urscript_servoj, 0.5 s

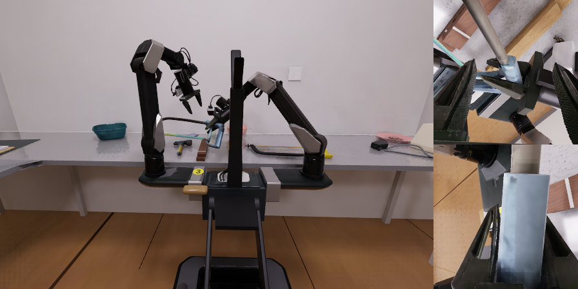R joints 50 130 -96 26 49 4, 199 116 148, -45 72 -53, 63 -17 -76, 25. L joints -27 86 -79 55 -6 -75, 250 187 251, 27 -32 -91, 67 -61 42, 66. Camera -787 40 389, 95 3 -31, 4 -100 0
servoj([0.8798, 2.2774, -1.6786, 0.4575, 0.8612, 0.0727]) # right
rq_move(184) # right
servoj([-0.4731, 1.5026, -1.3854, 0.9636, -0.1024, -1.3142]) # left
rq_move(64) # left

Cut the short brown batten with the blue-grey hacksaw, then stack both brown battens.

servoj([0.8628, 2.3844, -1.8518, 0.4916, 0.9539, 0.1975]) # right
rq_move(255) # right
servoj([-0.5005, 1.4102, -1.2745, 0.8722, -0.0780, -1.4526]) # left
